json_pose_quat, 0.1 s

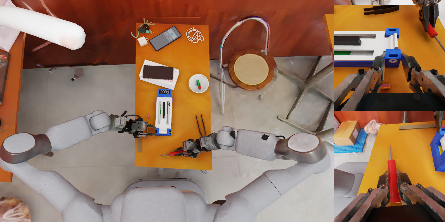R 260 -73 29, -14 73 -66, 99 16 -3, 16. L 366 25 50, -4 -81 -59, -100 5 0, 28. Camera 118 -30 1391, 25 0 -97, -1 -100 0
{"right": {"position": [0.260, -0.073, 0.029], "rotation": [0.321, -0.596, -0.690, -0.255], "gripper": 0.016}, "left": {"position": [0.366, 0.025, 0.050], "rotation": [0.330, 0.612, -0.647, 0.314], "gripper": 0.028}}

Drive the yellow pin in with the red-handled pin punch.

{"right": {"position": [0.285, -0.094, 0.035], "rotation": [0.323, -0.620, -0.669, -0.252], "gripper": 0.000}, "left": {"position": [0.366, 0.026, 0.050], "rotation": [0.329, 0.612, -0.646, 0.314], "gripper": 0.000}}
